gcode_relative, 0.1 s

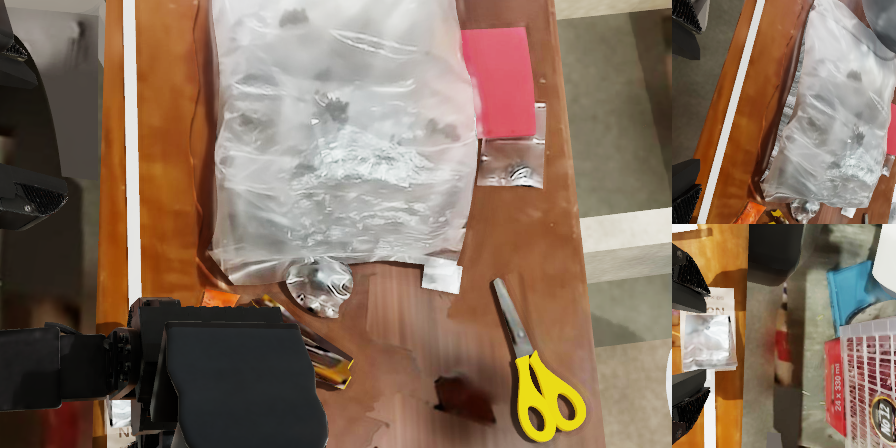R 281 145 18, -2 33 -94, 99 17 4, 52. L 463 227 92, 22 -47 -85, -91 -42 0, 82. Camera 187 -21 917, 27 3 -96, 11 -99 0

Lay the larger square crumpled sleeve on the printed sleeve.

T1 G91 G1 X0.0 Y0.0 Z2.7 A0.0 B0.0 C0.0 S56.0
